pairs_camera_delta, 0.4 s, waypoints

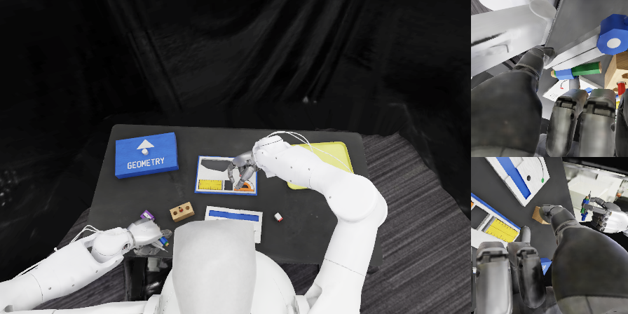R 1 102 1045, -26 87 43, 35 50 -79, 28, tips -45 -78 198, -43 -114 198, -22 -77 99, -3 -78 93, 16 -85 82. L -269 309 1006, 12 49 86, 48 -79 38, 36, tips -50 70 198, -51 117 198, -28 75 100, -8 77 94, 9 86 86. Camera 1154, 0 -43 -90

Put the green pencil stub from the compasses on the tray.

R: position x=-12 y=+15 z=-37 rotation rx=-17.7 ry=+7.9 rz=+19.1 grip=-1 middle middle_x=+0 middle_y=+0 middle_z=+0 | L: position x=+0 y=+0 z=+0 rotation rx=-0.1 ry=+0.0 rz=+0.1 grip=-7 thumb thumb_x=+0 thumb_y=+0 thumb_z=+0 ring ring_x=+0 ring_y=+0 ring_z=+0 little little_x=+0 little_y=+0 little_z=+0
